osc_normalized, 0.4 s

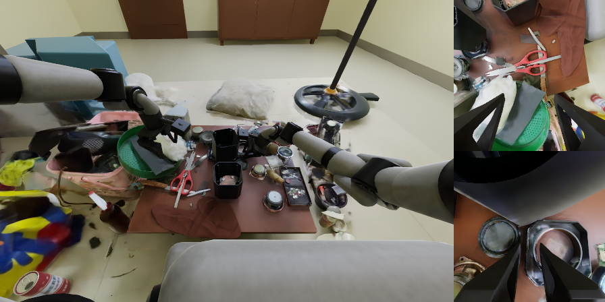R 594 -24 18, 5 57 -82, 100 2 8, 29. L 467 253 181, -6 -16 -99, -94 35 0, 75. Base. Camera 66 62 578, 70 0 -72, 0 -100 1

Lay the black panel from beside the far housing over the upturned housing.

[0.011, 0.006, -0.001, 0.007, -0.001, -0.008, 0.96, 0.000, 0.000, 0.000, 0.000, 0.000, 0.000, -0.69, 0.000, 0.000, 0.000]
